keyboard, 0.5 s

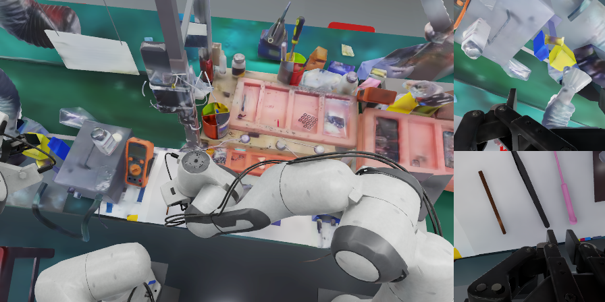R -123 1058 290, -14 99 -7, 92 10 -38, 17. L -519 712 336, -20 89 41, -90 0 -44, 87. Camera 1136, 0 90 43, 100 0 0

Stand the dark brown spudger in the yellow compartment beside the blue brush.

R> a51 f15 s13 i5 q8 l4
